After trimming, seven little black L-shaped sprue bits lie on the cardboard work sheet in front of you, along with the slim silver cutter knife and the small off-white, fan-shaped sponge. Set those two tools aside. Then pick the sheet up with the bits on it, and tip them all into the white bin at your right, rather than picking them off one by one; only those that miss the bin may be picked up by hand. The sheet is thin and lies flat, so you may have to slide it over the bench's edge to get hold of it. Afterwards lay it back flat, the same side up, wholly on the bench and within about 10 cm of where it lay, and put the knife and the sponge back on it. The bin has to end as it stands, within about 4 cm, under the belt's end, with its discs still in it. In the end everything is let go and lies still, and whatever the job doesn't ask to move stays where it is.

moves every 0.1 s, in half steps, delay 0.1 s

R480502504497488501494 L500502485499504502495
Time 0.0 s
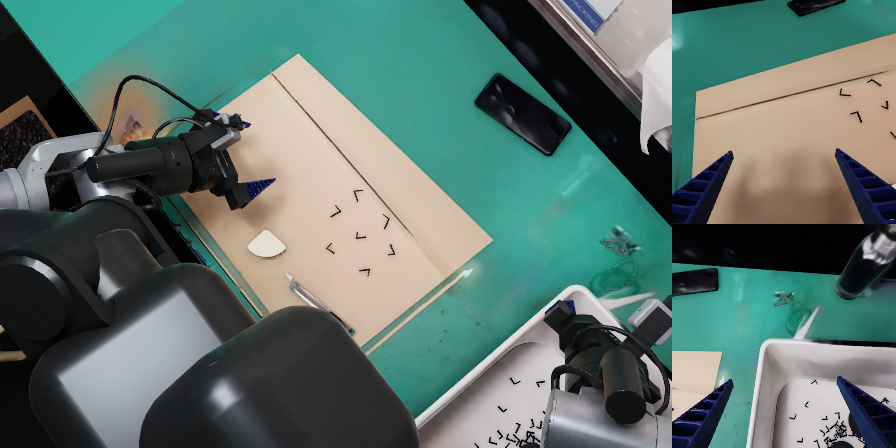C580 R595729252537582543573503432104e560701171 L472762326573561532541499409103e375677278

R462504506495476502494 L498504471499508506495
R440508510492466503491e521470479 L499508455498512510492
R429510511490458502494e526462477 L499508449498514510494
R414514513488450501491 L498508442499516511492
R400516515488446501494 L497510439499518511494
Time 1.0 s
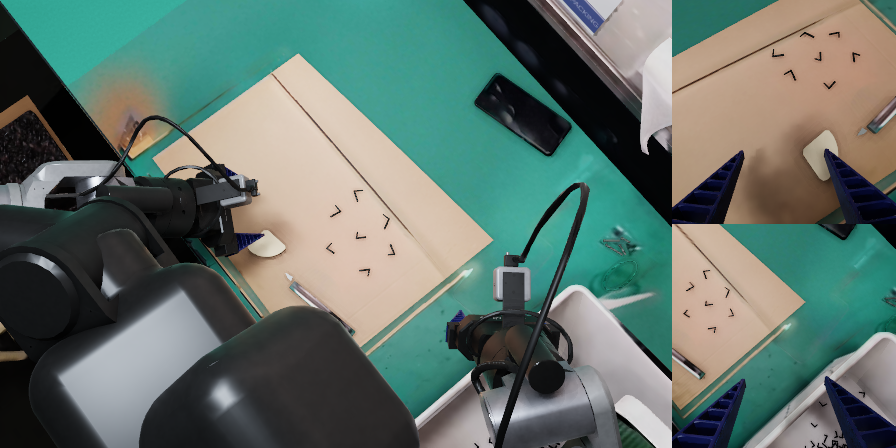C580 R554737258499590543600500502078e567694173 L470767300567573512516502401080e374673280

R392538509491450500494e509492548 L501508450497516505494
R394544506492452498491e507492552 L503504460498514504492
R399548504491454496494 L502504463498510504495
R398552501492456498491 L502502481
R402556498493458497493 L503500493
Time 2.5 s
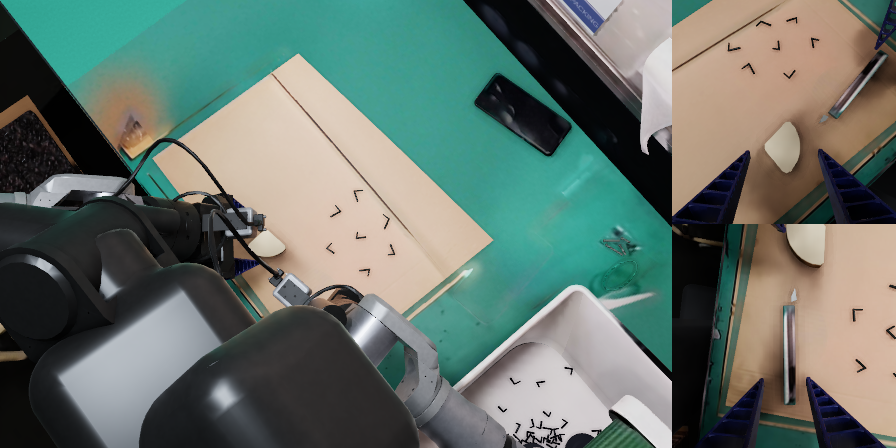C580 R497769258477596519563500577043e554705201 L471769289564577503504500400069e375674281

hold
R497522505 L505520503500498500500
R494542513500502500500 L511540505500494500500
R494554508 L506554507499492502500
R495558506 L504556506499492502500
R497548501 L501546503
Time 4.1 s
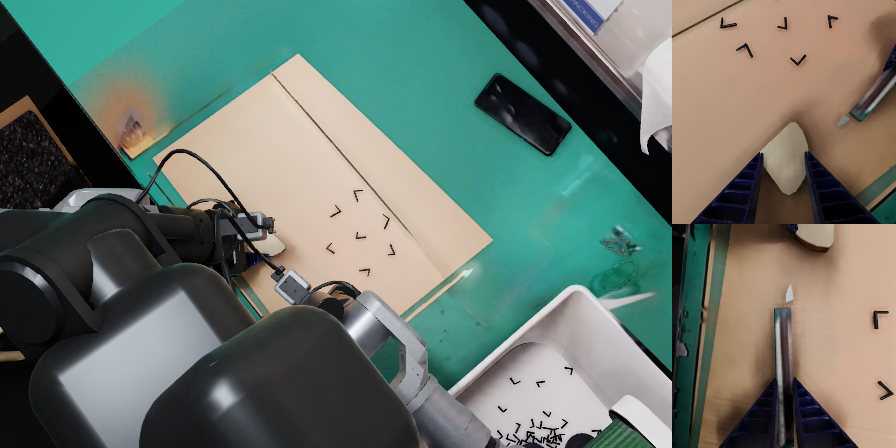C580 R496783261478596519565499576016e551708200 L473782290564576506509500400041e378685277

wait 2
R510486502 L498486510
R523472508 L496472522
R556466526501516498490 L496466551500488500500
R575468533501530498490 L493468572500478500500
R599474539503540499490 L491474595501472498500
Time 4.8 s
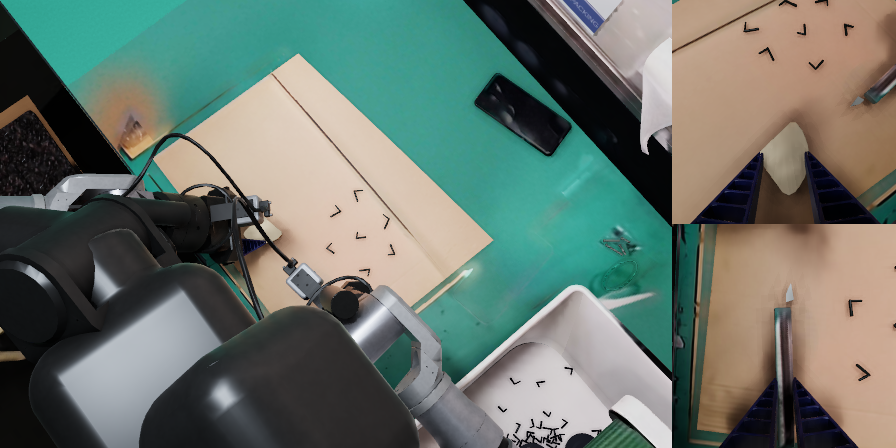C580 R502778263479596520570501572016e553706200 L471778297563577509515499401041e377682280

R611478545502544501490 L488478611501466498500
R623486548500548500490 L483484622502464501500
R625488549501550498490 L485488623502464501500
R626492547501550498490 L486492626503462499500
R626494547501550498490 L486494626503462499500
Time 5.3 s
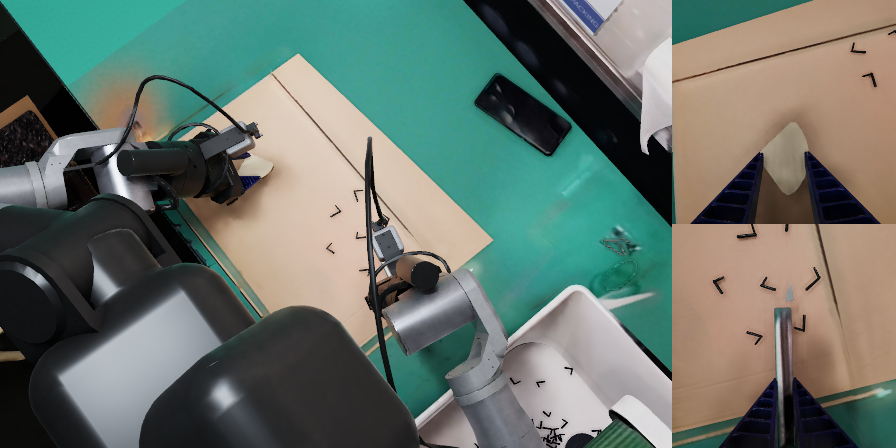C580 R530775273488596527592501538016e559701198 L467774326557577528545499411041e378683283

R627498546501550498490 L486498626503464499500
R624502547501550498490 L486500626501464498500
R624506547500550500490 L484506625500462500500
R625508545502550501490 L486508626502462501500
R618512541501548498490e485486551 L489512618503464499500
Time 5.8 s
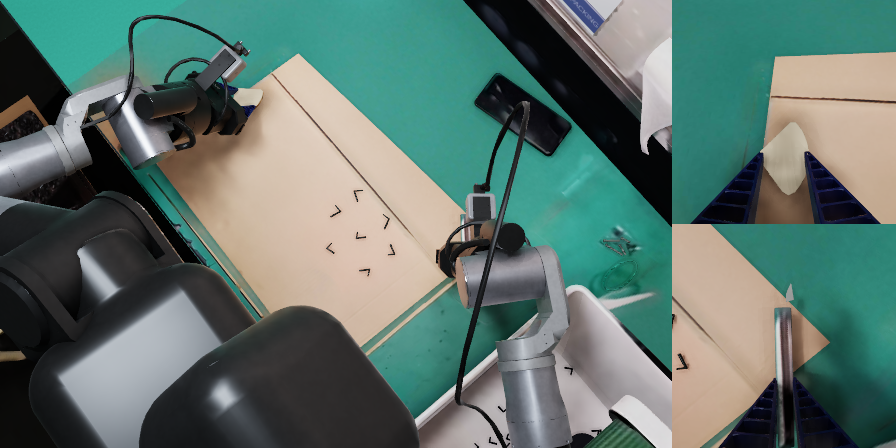C580 R561776285501596529600500495016e559698205 L463775357544577546572500431041e385692289

R610516538501544498490 L487516613501466498500
R589520532500532500490 L488522592501476498500
R576522522500520500490 L492524574501486498500
R549526514500510500490 L495530544
R533526504 L496528527
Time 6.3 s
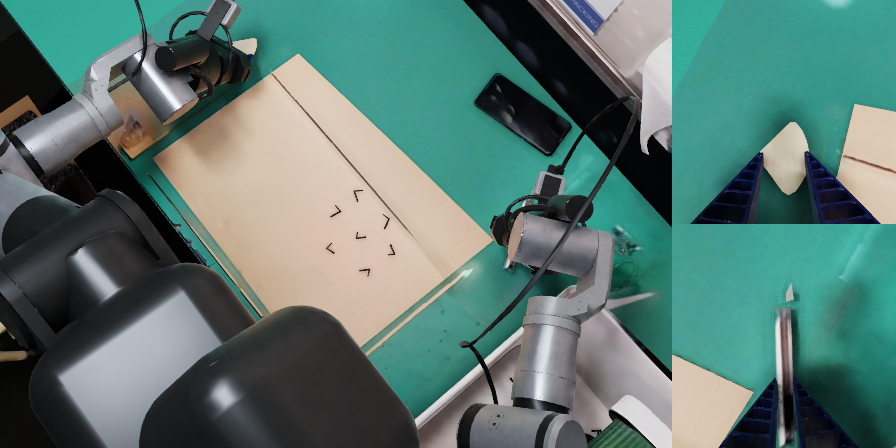C580 R583781293509596528595500468016e554693219 L460780381534576555585500448041e396700297

R515514500500502500527 L500516509499500502528
R509502500500502500527 L501504503500500500528
R504498502500500500519 L502498501500500500517
R501498503
R503496503
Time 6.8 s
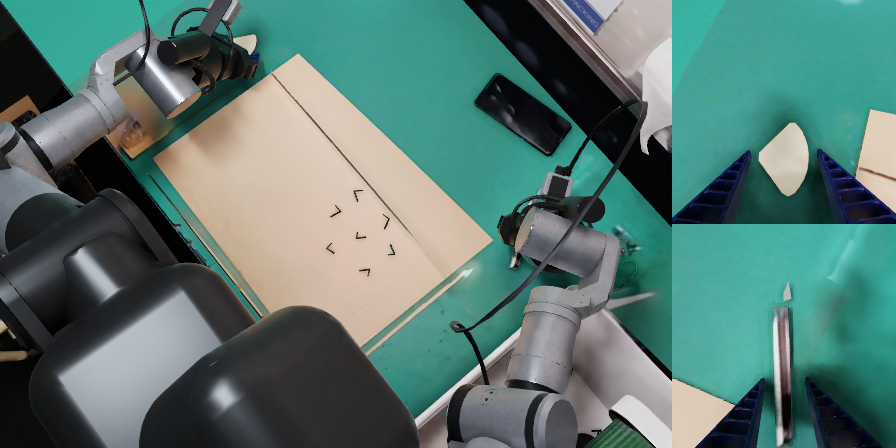C580 R586784293510596527594500467041e552690224 L459783383533577555585500448068e398701299

R504496502
hold
hold
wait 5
R497478497503502499500 L503488499497494501500
R496458494503504497500 L506474496493490501500
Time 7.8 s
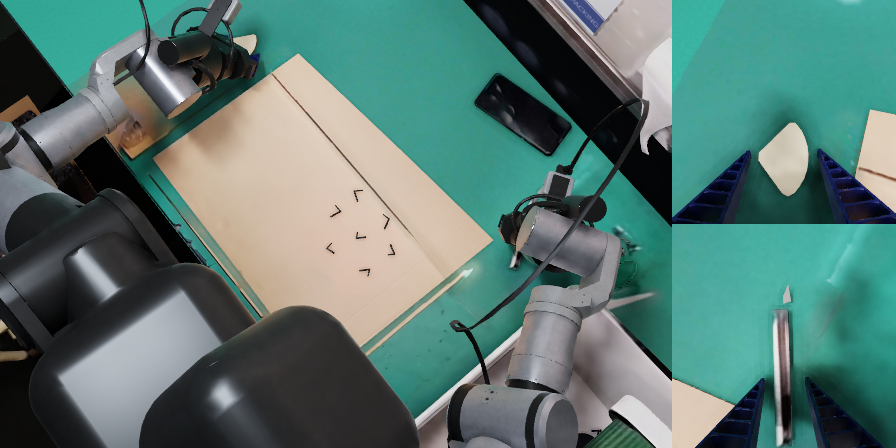C580 R586782294510596528594500466042e553690223 L459782383532577555586500449068e399701300

R491434491506502496500 L519466493487476499500
R486420491508504497500 L522470490480464500500
R493402477509506495500 L539472483476456500509
R494388471511506494500 L545472479474450499509
R501386456512506492500 L552478473472448498512
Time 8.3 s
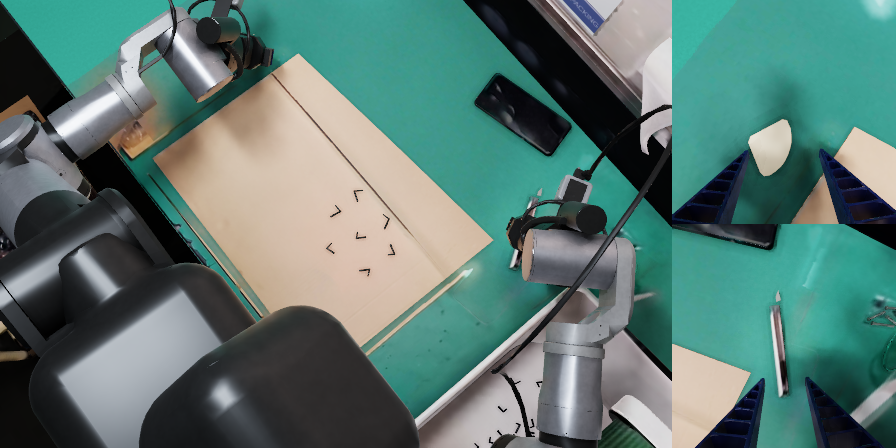C580 R586763288515594532591499459042e563691206 L463776379515587548598495479074e407704304

R503388446512508492500 L552484473472448498508
R511398430511510494500 L551492471470448497511
R515404425511508494500 L549498470470448497508
R523416413511508494500 L549504470471446500511
R525422408511510494500 L549506470471446500508
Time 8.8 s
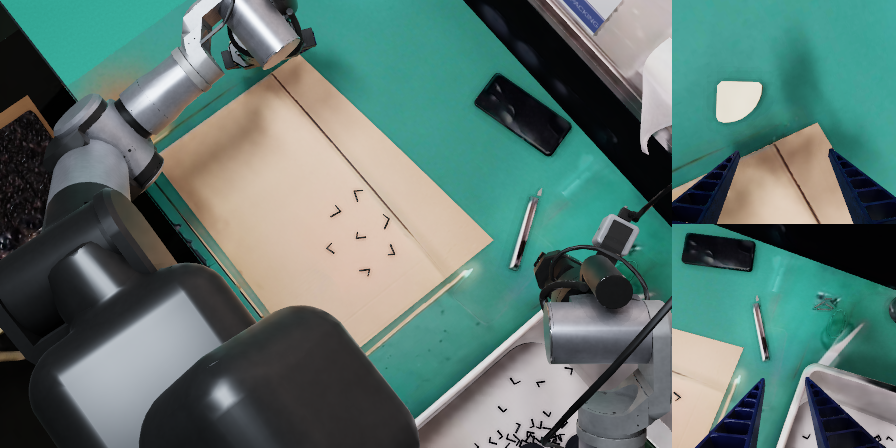C580 R589736271523589539587499451042e571686184 L476773372498596526595494529092e429707312

R531436400511510494500 L547512469471448500506
R533442401511508494500 L543516469471448500500e573474527
R531456409509508495500 L535524472475458502500e558472523
R529466419507508494500 L525528479481470502500
R521478435506506496500 L519532482490484502500
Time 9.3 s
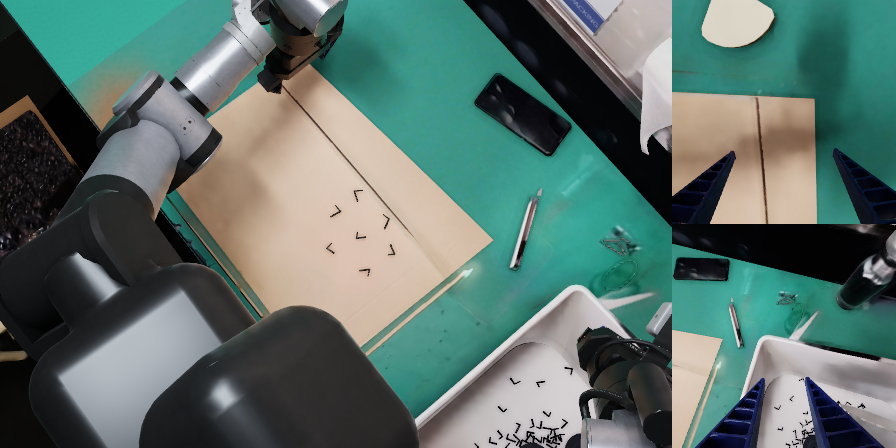C580 R598721247531584545582500443042e570678158 L486776365491600501574505567099e447703318

R518484447506506496500e478470439 L513534486497496503500
R508492473e487480465 L503526493
R502498492 L501518494
L501510498
L502508496
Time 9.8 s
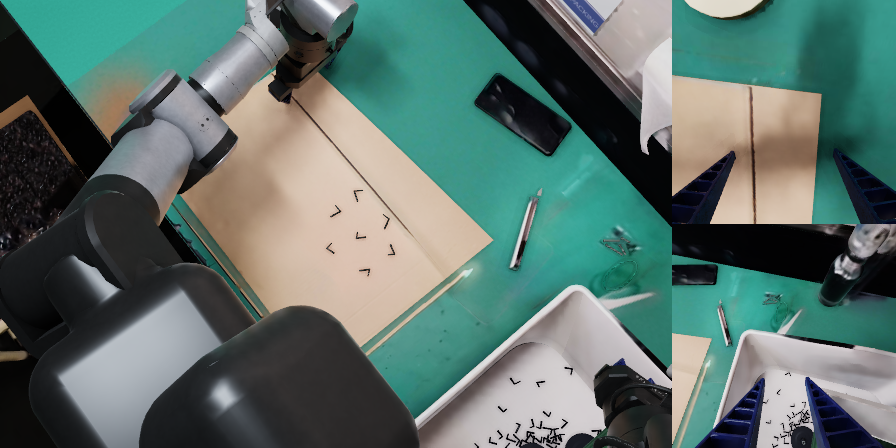C580 R601718238535582546580500440042e567674147 L489782363490600498570508570099e452703318

L499506497
L499508497e495494506
L499506497e495494506
L494504499
L497504497
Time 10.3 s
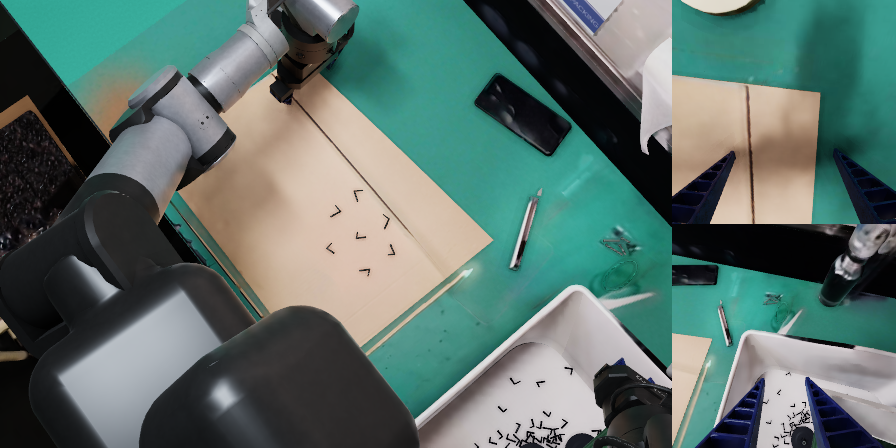C580 R601718238534582546580500440042e567674147 L489783363491600498571508570099e452702319

L497504497
L497504497
L497504497
L497504497
L497502497
L497502497
L497504497
L497504497
L497502497
L497502497
L494502495
L491502491
L484502486497498501500
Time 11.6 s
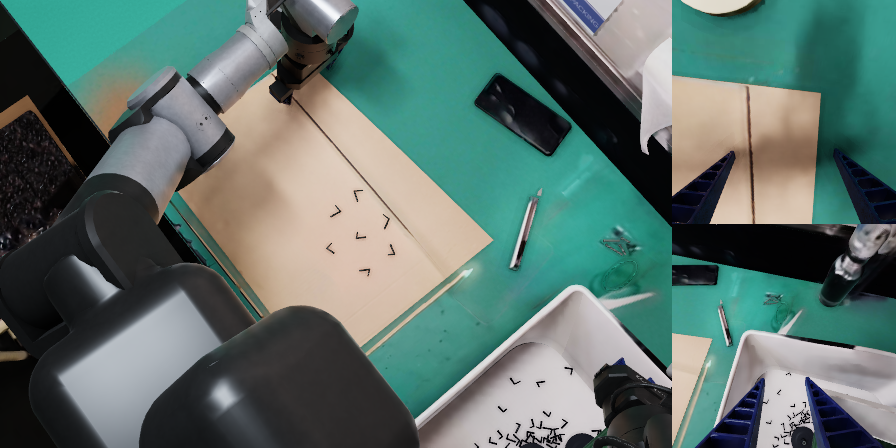C580 R601718238534582546580500440042e567674147 L489783363491600499571508570100e451703318

L480502482
L476502480497496501500
L476502480
L476502480499496502500
L474502479e459504498
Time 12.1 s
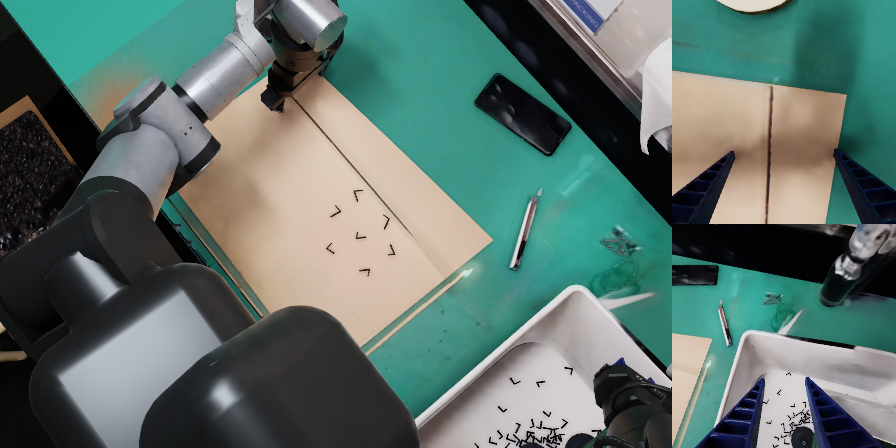C580 R601718238534582547580500440042e567674147 L485783359491600498569508572100e446705317

L474502479500496500500e458500500
L474502481
L476502480499498502500
L477502478
L477502478497496501500
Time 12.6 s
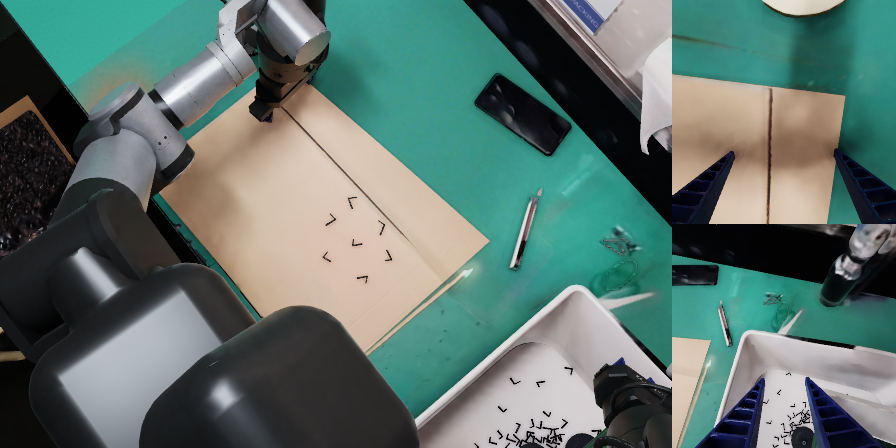C580 R601718238534582546580500440042e567674147 L480783355491600498567508574101e437707315

L475502477e462494500
L475502477497496501500e459490503
L474502479
L474502479499498502500
L475502477
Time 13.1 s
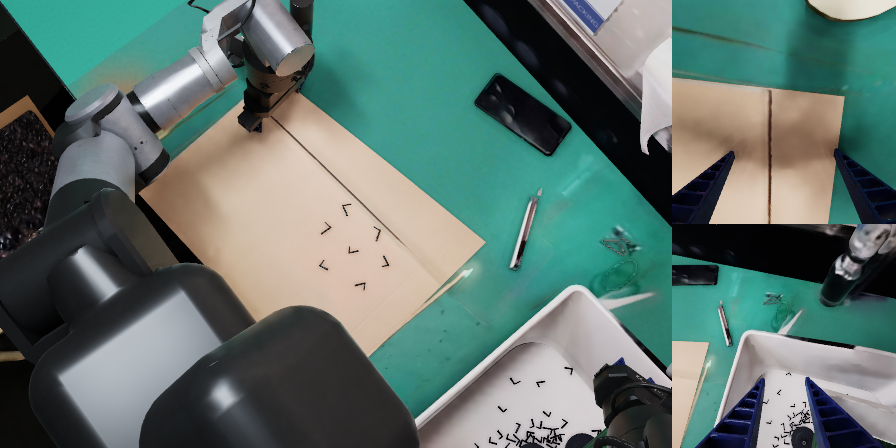C580 R601718238534582546580500440042e567674147 L475783351491600497565508576101e429706314

L475502477499496502500
L475502477e463486503
L475502477497496501500e462480506
L474502479
L477502478499498502500
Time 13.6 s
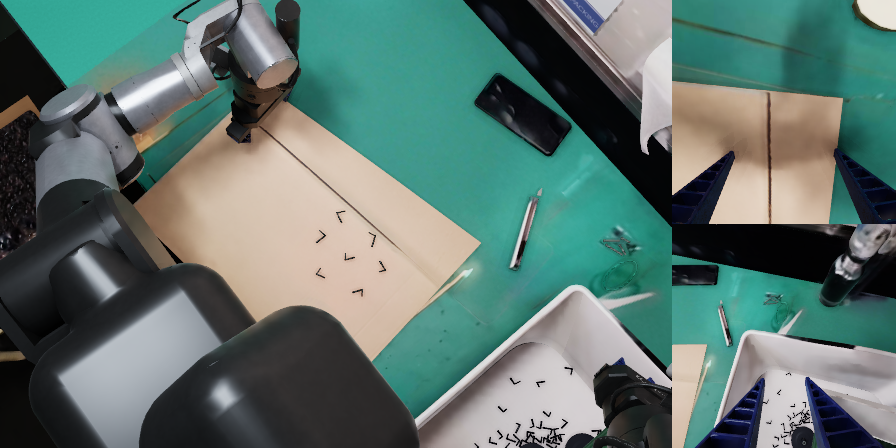C580 R601718238534582546580500440042e567674147 L470783346491600497562508578101e422705313

L475502477
L500500500500500500500
L500500500
hold
hold
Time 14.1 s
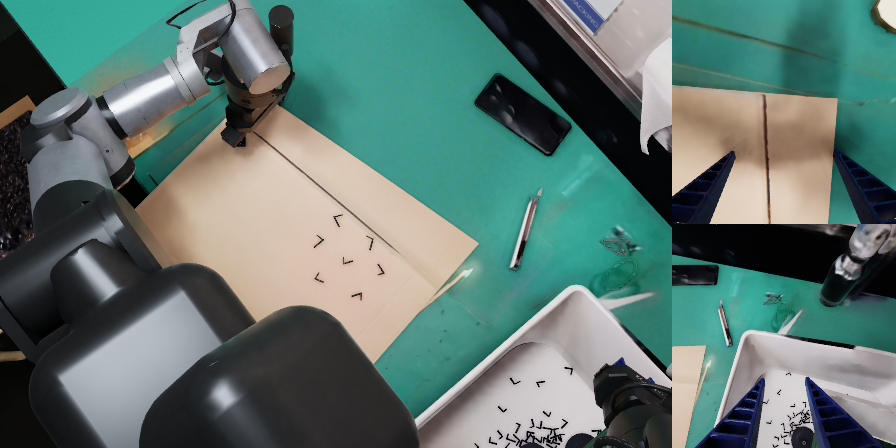C580 R601718238534582546580500440042e567674147 L468783345491600497561508579100e419705312

hold
hold
L500478500
L500456500501502498500
L488446497517518497500
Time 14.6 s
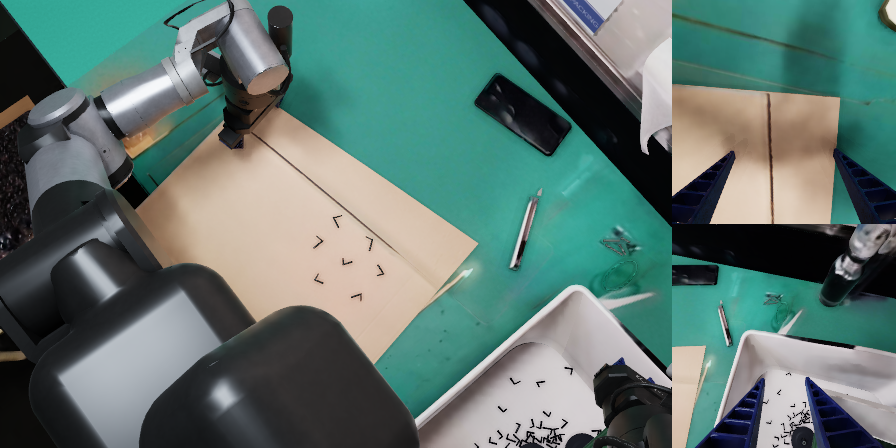C580 R601718238534582546580500440042e567674147 L467780344491599496561509578100e417704312

L469448486528532502500e423452500
L448458465531540504489e401436489
L439464452532546502489
L437476442526544497487
L442480444521542492492
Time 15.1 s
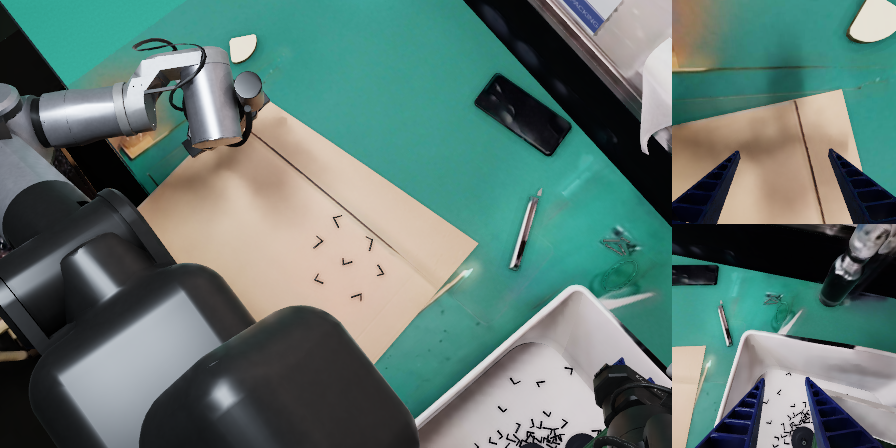C580 R601718238534582546580500440042e567674147 L455770337493597523582492557088e397691307

L447484447517538492490
L452488447511534490494
L460490453507528485492
L461492455503522484495
L465492462501520483493
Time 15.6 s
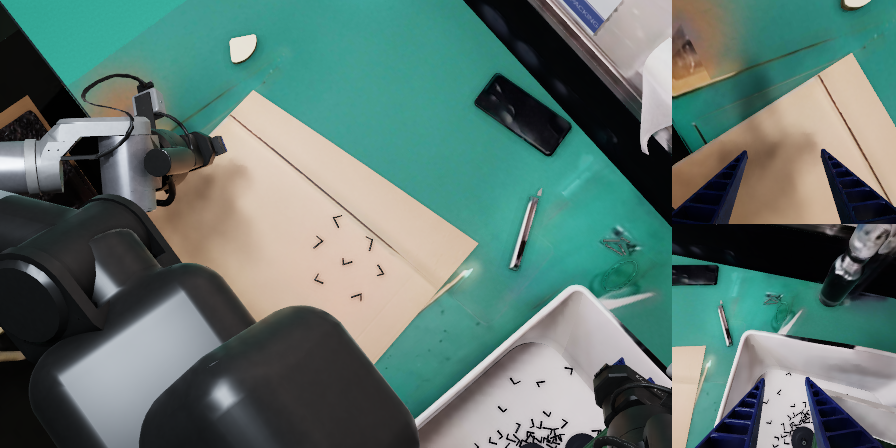C580 R601718238534582546580500440042e567674147 L443767324513593534593477527074e377672289

L466492464501518483495
L466494469499514482493
L465496471497512483500
L465498471497512483494
L467498471497512483500
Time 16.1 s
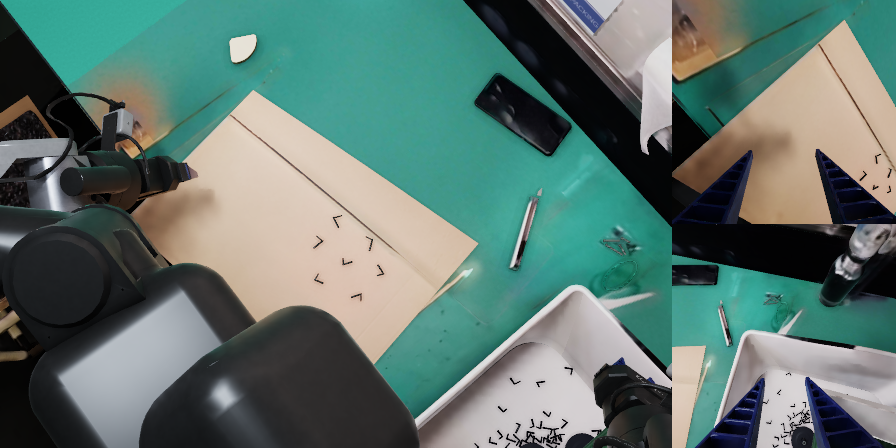C580 R601718238534582546580500440042e567674147 L436765315534589530591461514064e372653277

L466500469495510482494
L466500469496510480495
L462504467494508480492
L459506465492508479494
L457508465492508479494
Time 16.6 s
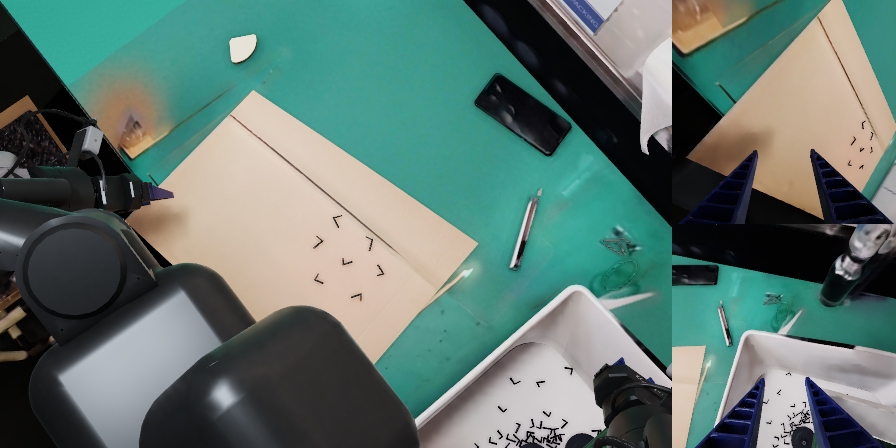C580 R601718238534582546580500440042e567674147 L428765306553582522583444508053e374645279

L456510466493508477500
L451522462494506475500
L447532458494506475500
L456542466493504477500e498586499
L467546480494504480500e503596499
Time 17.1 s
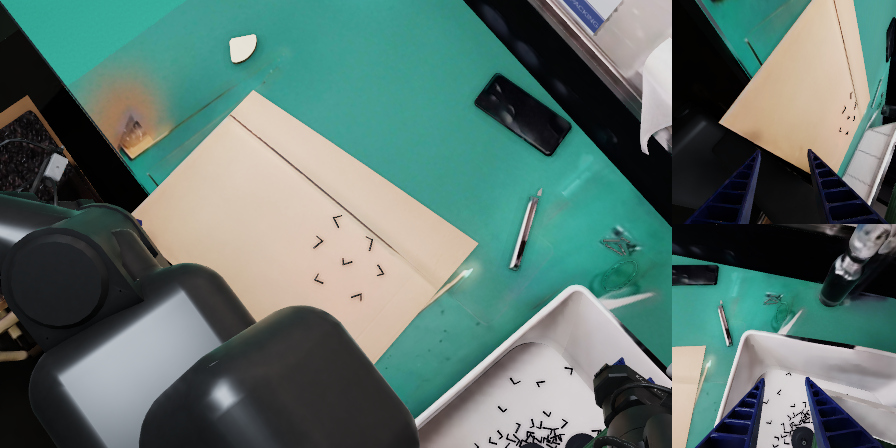C580 R601718238534582546580500440042e567674147 L417769295571569514568428509049e373656281

L479550493496504480500
L486554498497504483500
L497554505502506486500
L506552507507510485500
L507530508506506492500
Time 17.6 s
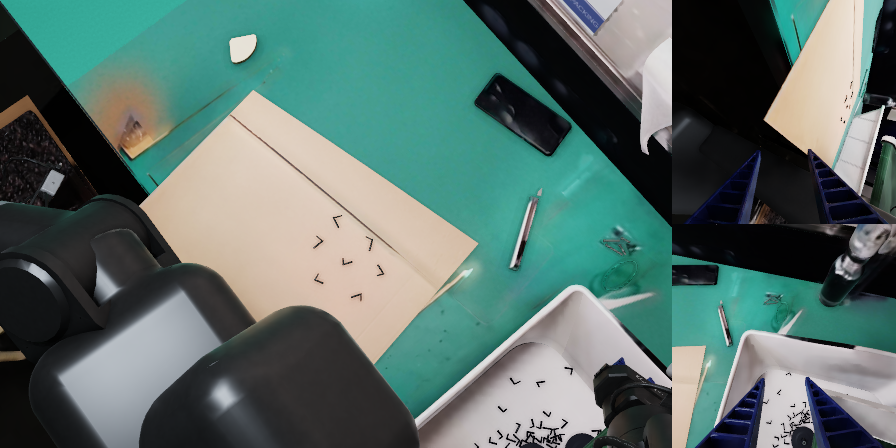C580 R601718238534582546580500440042e567674147 L413782292582556509556417508049e377679280

L502512510
L500500504
L502498505
L505498504
L505498504
L504498506
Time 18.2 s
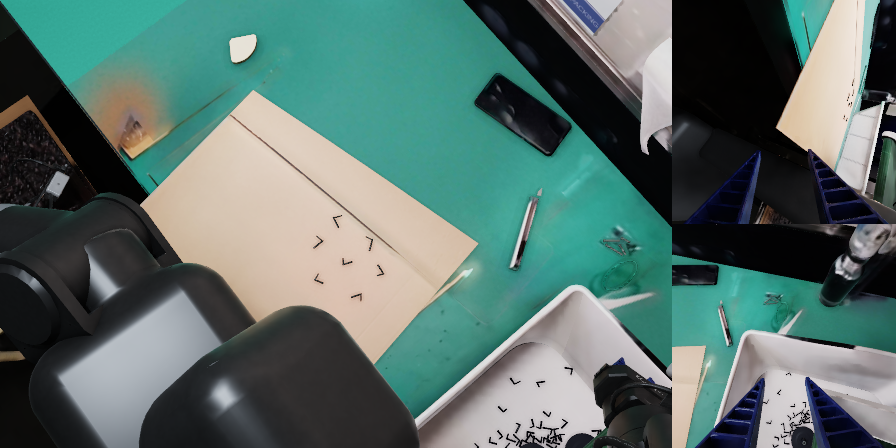C580 R601718238534582546580500440042e567674147 L413784292583555508555416506049e379686279

L503500503
hold
hold
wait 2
L523500502500500496500
L545500503500500491500
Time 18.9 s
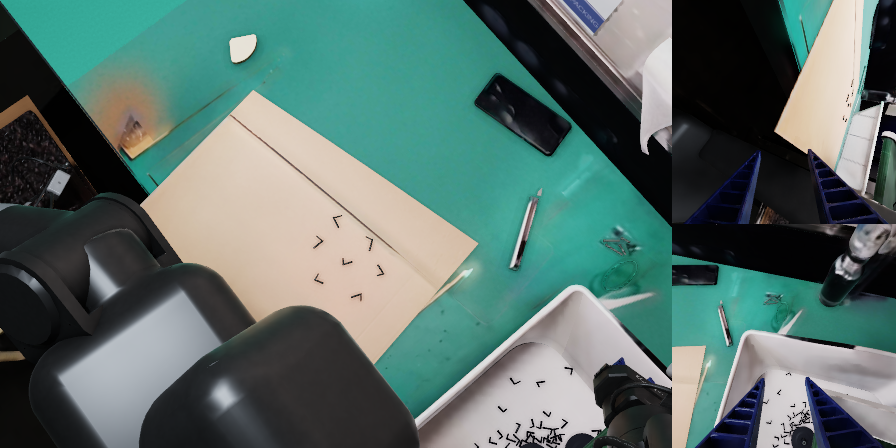C580 R601718238534582546580500440042e567674147 L414784293583554508554416505049e380687280

L558498503501500487500
L556498502501498489500
L546500501500498491500
L539498501500500491500
L522500501500500496460
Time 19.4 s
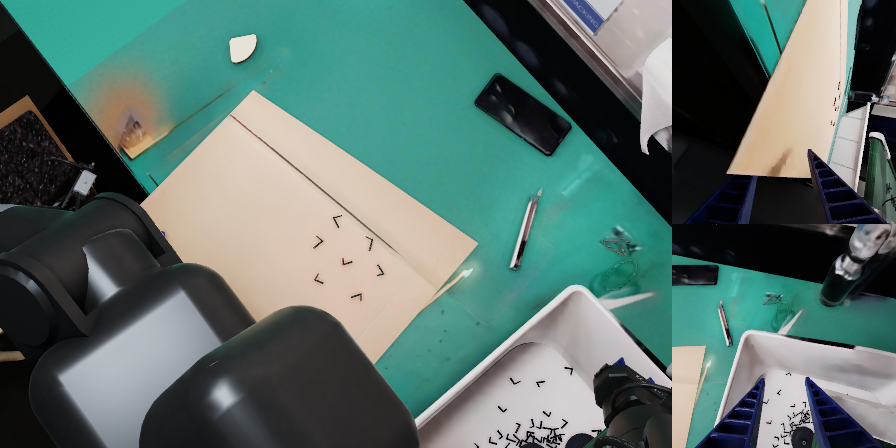C580 R601718238534582546580500440042e567674147 L426784294588547509547412505049e380689280

L507500499501500498460
L499500497500500500466
L499502497499500502478
L496502498499500502478
L496504498499500502478
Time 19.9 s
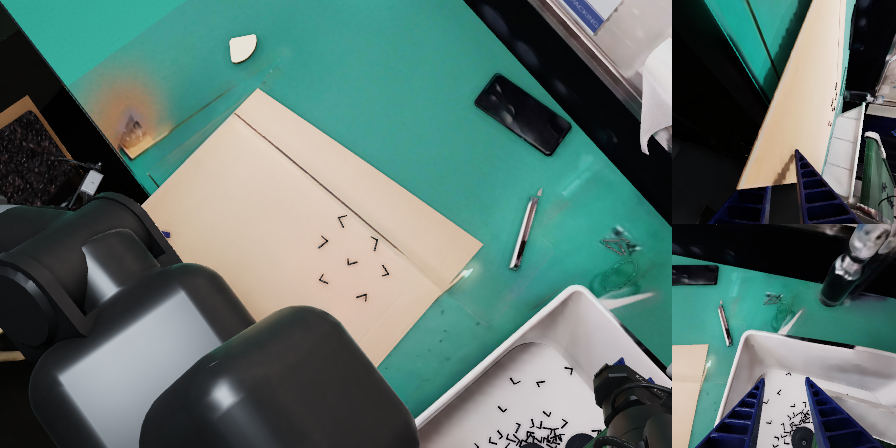C580 R601718238534582546580500440042e567674147 L429783294589545510545411505023e381689280

L496504500
L496504498
L496502498
L496502498
L496502498
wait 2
L497484501500500496490
L499466502500502491490
L502440510502502486490
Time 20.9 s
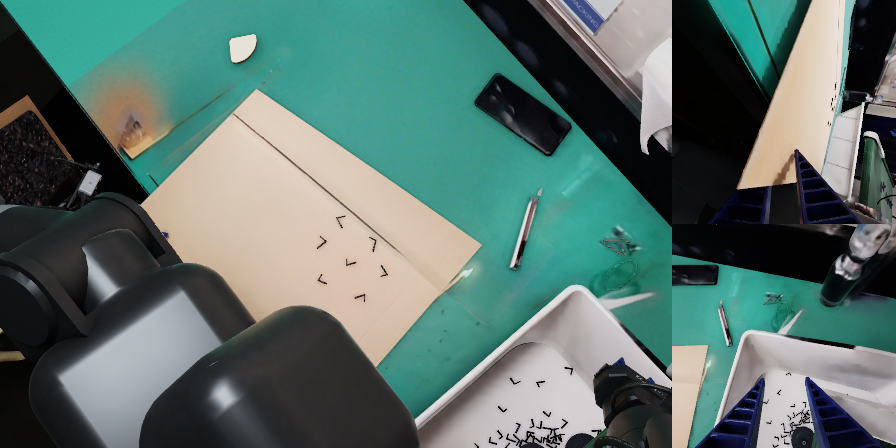C580 R601718238534582546580500440042e567674147 L428782294589544509544410505023e380688280

L508424517503502479479
L514406522504504478482
L519398526502506477485
L526392530502508477488
L532394530503510479491
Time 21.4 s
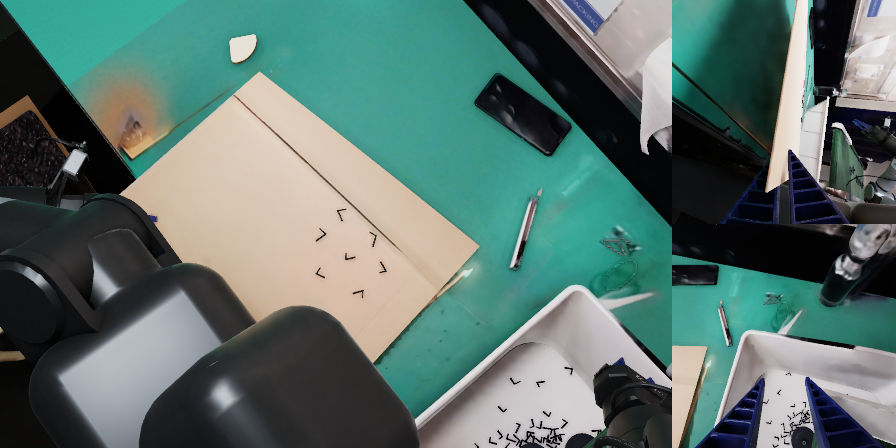C580 R601718238534582546580500440042e567674147 L429762298595530506530405502008e377679284

L542396533503512479494
L549398532502514481500
L559400534502514481500
L566404533501516483500
L574412530502518486500
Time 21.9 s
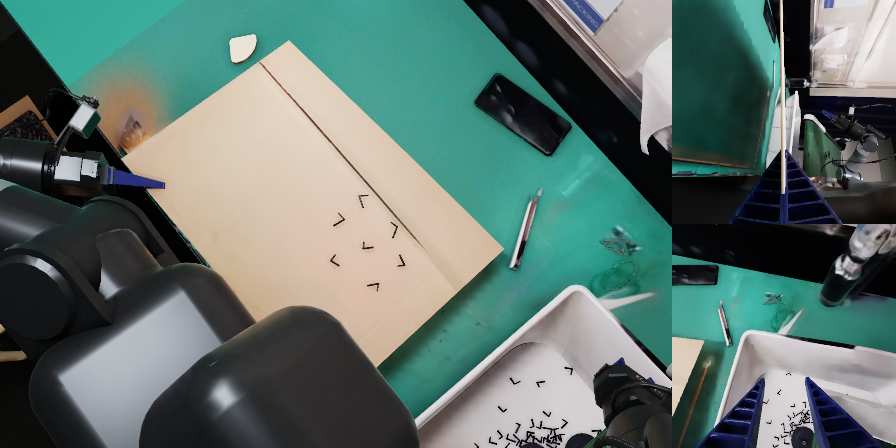C580 R601718238534582546580500440042e567674147 L439738307598518496518402498003e378664294

L580414528504518486499e518454542
L587420527503520488499e522458539
L590426524504522491499
L596434521508522493499
L598440517507520494499
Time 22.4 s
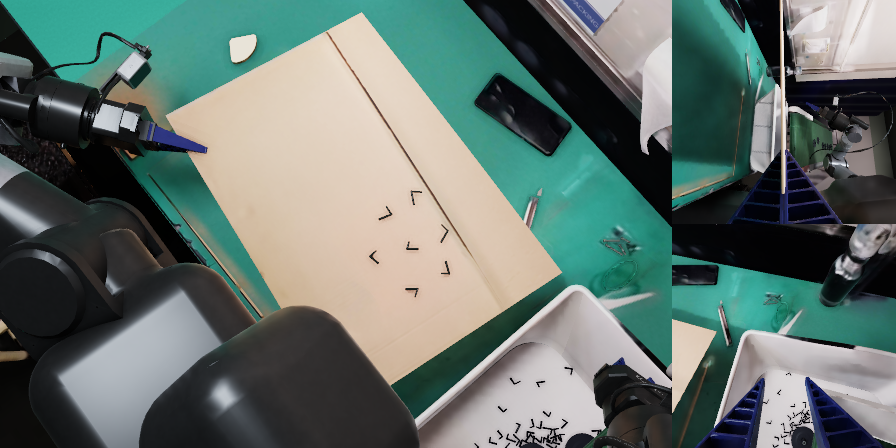C580 R601718238534582546580500440042e567674147 L459722316597514480513401491003e384652307

L602444512506520496499
L605448507508522497499
L606450501512522497499
L606450494514522498499
L594450482514518498499
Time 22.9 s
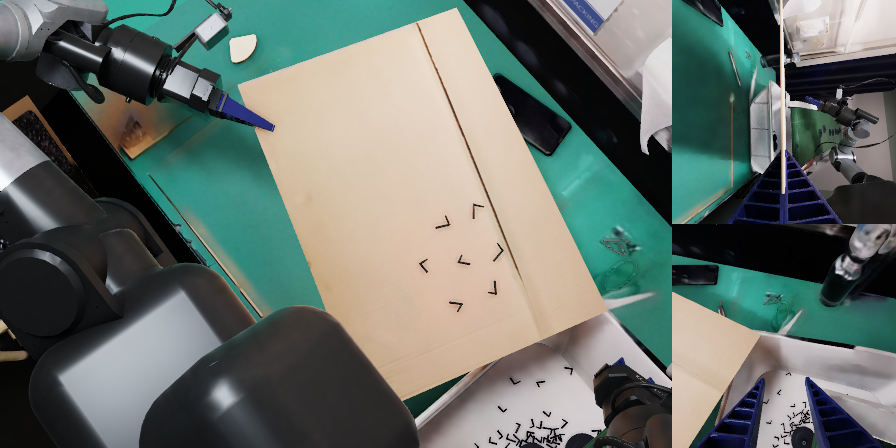C580 R601718238534582546580500440042e567674147 L484712320592520466513403480003e395644318

L583448473514516498499
L554450464511510494499
L532448460510504492499
L512466470505502494499
L506478483500504496499
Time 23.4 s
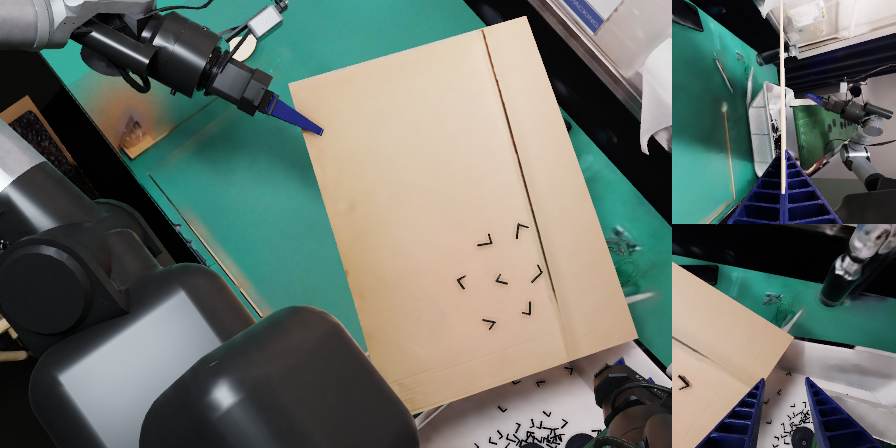C580 R601718238534582546580500440042e567674147 L499704315590524463512406467003e395643318

L502490490
L502488490
L502488490
L502490490
L501492494
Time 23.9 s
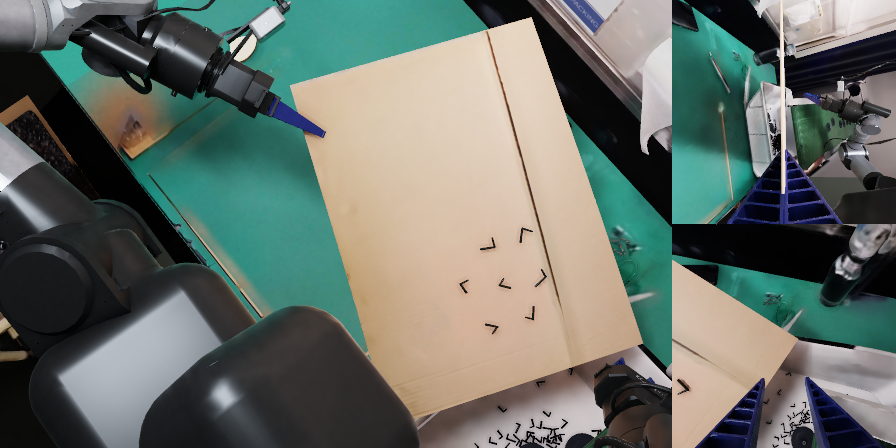C580 R601718238534582546580500440042e567674147 L499702314589524462511406467003e394643317

L502494496
L502496496
hold
hold
hold
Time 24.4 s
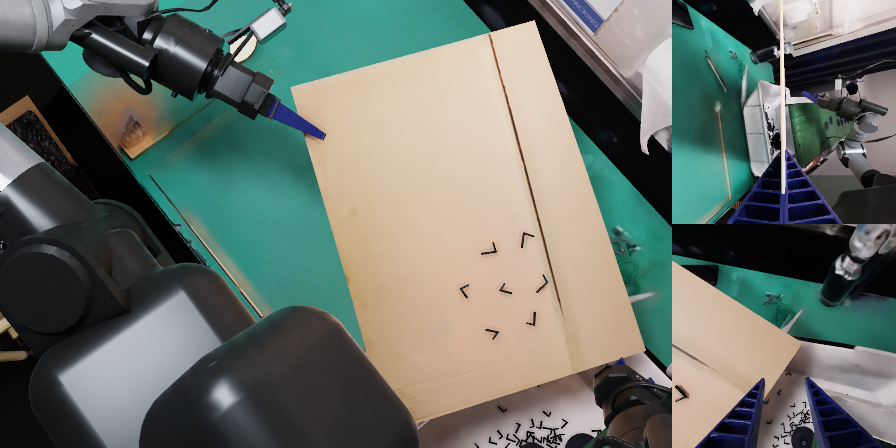C580 R601718238534582546580500440042e567674147 L499702313589523461510406467003e394643317

hold
L510484498506502501499
L518470495512502503499
L526454488518504504499
L530448483520506505499
L534444478522508504499
L534446478522506504499
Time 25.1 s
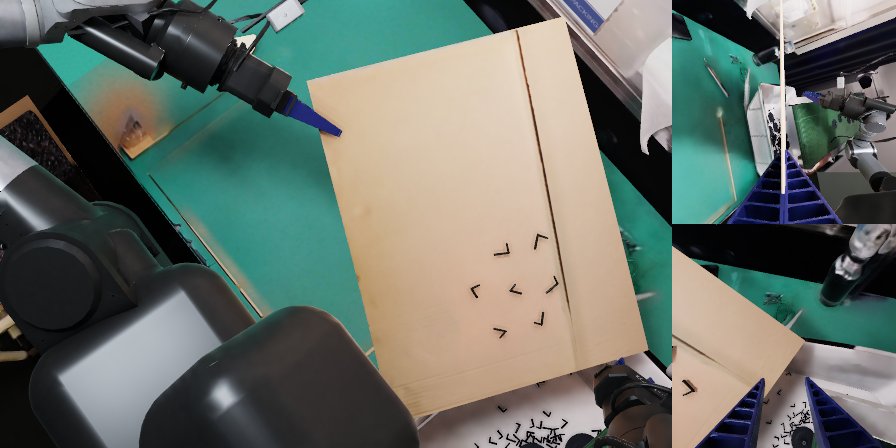C580 R601718238534582546580500440042e567674147 L505692311587531462513411456003e392641314

L534444474522506504499
L535446472522506504499
L535446468524506505499
L537448464524508505499
L534452465522508504499
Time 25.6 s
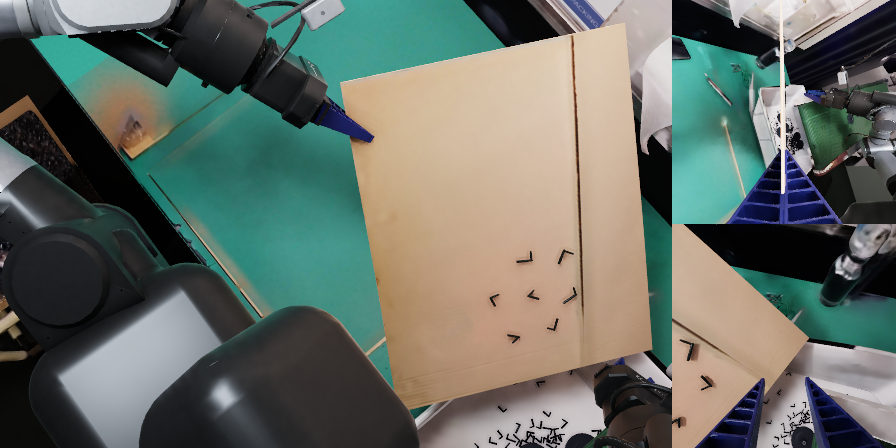C580 R601718238534582546580500440042e567674147 L514678304584543465514422439003e394636314

L530458468519506502499
L523466473514504502499
L516474479513504501499
L507488490508502502499
L502498496
